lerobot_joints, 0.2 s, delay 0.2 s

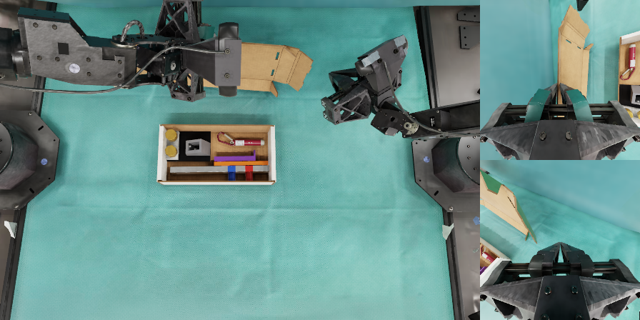R joints -6 -6 64 -99 41 138, 168 -193 74, 70 41 -59, 52 -85 2, 0. L joints 10 0 24 48 39 -12, 175 47 182, 56 -45 -70, -78 1 -63, 2. Camera -130 9 684, 20 -2 -98, 1 -100 2
{"right_j1.pos": -5.6, "right_j2.pos": -5.6, "right_j3.pos": 63.6, "right_j4.pos": -98.7, "right_j5.pos": 40.8, "right_j6.pos": 138.2, "right_grip.pos": 0, "left_j1.pos": 10.4, "left_j2.pos": -0.3, "left_j3.pos": 24.1, "left_j4.pos": 48.4, "left_j5.pos": 39.1, "left_j6.pos": -11.7, "left_grip.pos": 3}

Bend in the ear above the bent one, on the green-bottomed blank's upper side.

{"right_j1.pos": -5.5, "right_j2.pos": -5.5, "right_j3.pos": 63.7, "right_j4.pos": -98.8, "right_j5.pos": 40.9, "right_j6.pos": 138.3, "right_grip.pos": 0, "left_j1.pos": 8.9, "left_j2.pos": 2.4, "left_j3.pos": 27.4, "left_j4.pos": 58.5, "left_j5.pos": 37.9, "left_j6.pos": -22.5, "left_grip.pos": 0}
